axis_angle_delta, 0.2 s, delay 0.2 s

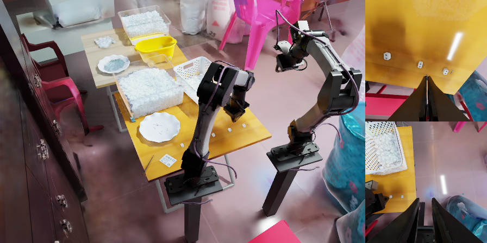R 274 -268 259, 48 2 -87, 3 -100 -1, 23. L 223 -51 65, 1 -2 -100, 36 -93 2, 1. Camera -559 448 991, 66 -21 -72, -31 -95 -1

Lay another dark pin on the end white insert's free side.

right position: 0.0 0.0 0.0; rotation: 0.69 0.38 0.61 0.1; gripper: 2.3
left position: -0.4 -4.0 -2.2; rotation: 0.09 0.07 -0.99 15.1; gripper: 0.0
